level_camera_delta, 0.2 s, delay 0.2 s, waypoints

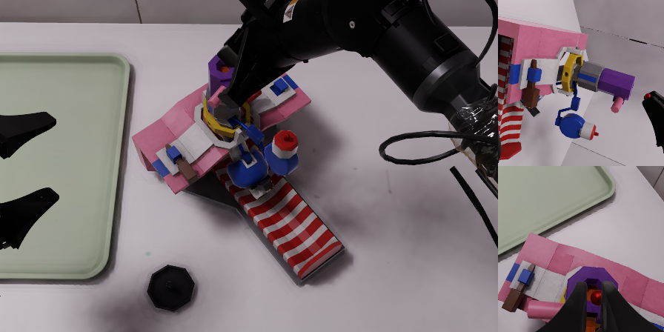R -24 592 420, -53 78 34, 51 -2 86, 8. L -227 615 301, 63 42 65, 17 -90 41, 98. Camera 864, -1 90 43, 100 1 0

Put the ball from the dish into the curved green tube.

R496508503501499501499 L501502499499500497501
